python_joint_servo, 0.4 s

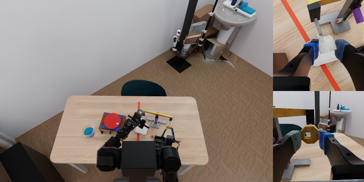R joints -15 11 0 73 17 -12 56, 266 -217 166, 95 -25 17, -25 -97 1, 30. L joints -27 -12 41 99 -22 11 65, 325 -24 189, 54 -35 -77, -54 -84 0, 27. Camera -180 -2 1279, 57 1 -82, 1 -100 -1
right.servo_j([-0.257, 0.189, 0.007, 1.280, 0.297, -0.209, 0.976])
right.gripper.move(0.030)
left.servo_j([-0.470, -0.201, 0.719, 1.724, -0.380, 0.189, 1.127])
left.gripper.move(0.027)

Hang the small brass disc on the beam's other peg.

right.servo_j([-0.244, 0.215, 0.008, 1.280, 0.312, -0.185, 0.958])
right.gripper.move(0.020)
left.servo_j([-0.501, -0.179, 0.726, 1.692, -0.370, 0.215, 1.157])
left.gripper.move(0.012)
